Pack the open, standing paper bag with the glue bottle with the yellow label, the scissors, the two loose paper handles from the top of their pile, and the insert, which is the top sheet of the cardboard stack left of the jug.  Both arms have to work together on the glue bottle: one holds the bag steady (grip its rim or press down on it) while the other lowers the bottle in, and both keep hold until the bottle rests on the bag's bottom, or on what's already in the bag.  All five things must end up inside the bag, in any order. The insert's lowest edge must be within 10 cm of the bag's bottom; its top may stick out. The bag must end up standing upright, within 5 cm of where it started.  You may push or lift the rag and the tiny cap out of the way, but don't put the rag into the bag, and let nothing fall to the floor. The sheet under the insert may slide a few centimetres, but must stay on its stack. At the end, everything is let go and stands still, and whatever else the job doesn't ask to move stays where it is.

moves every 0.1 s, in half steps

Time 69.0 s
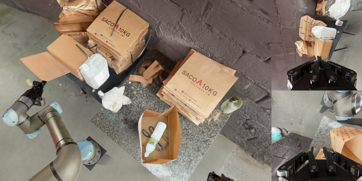C569 R598777245509594533404499528041 L365797373521554582483584449002

L519446468483508496499
L540414455476514495499
L528452473483510496499
L547414457475518493499
L562410451469522489499
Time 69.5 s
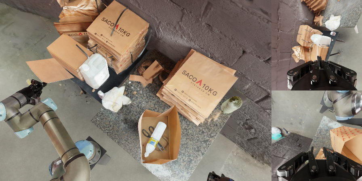C569 R598777245509594533404499528041 L374782364532566568481575436002

L588374435460532488499
L596386439460536488499
L600388439461538490499
L607394440461540490499
L610398441464542491499
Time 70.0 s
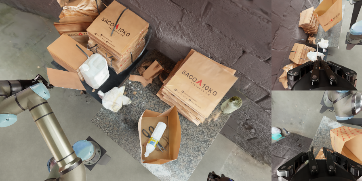C569 R598777245509594533404499528041 L394758351552578536468557424002

L615400443466544492499
L615404443467546494499
L620410446471548497499
L622414445471548499499
L627418445476548499499
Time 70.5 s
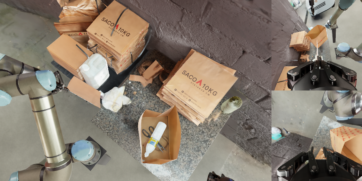C569 R598777245509594533404499528041 L424734336560579491440538430002

L627420445477548501499
L631428446482548503499
L634430447483548507499
L637438445486548508499
L638440447489546509499
